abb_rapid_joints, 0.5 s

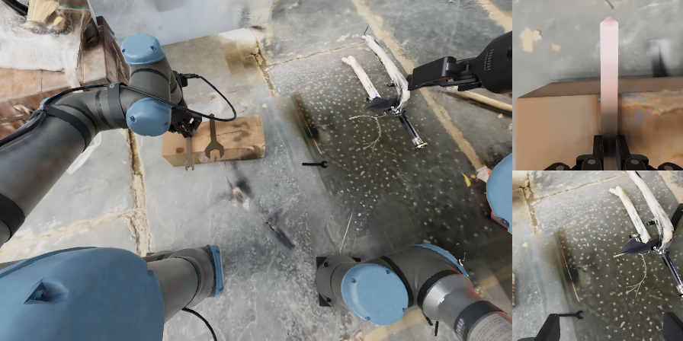R joints -74 -54 -110 -78 84 14, 373 -333 426, 49 0 -87, 0 -100 0, 87. L joints -79 -88 -122 -62 91 1, 437 223 124, -1 0 -100, 16 -99 0, 14. Camera 80 -14 747, 35 1 -94, 2 -100 0
T_ROB_R: MoveAbsJ [-73.6,-54.2,-110.2,-78.4,83.6,14.3], vmax, fine, tool0;
T_ROB_R: g_MoveTo 87.2;
T_ROB_L: MoveAbsJ [-79.1,-88.1,-122.0,-61.5,91.1,1.3], vmax, fine, tool0;
T_ROB_L: g_MoveTo 14.0;

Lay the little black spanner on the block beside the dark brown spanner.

T_ROB_L: MoveAbsJ [-79.1,-88.1,-122.3,-61.2,91.1,1.3], vmax, fine, tool0;
T_ROB_L: g_MoveTo 36.9;
